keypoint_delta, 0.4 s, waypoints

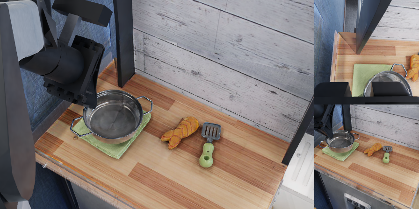R -116 546 420, 40 83 40, 84 -15 -51, 5. Camera 605, 0 79 61, 100 0 0

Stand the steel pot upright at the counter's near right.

R500494499503499500495500506
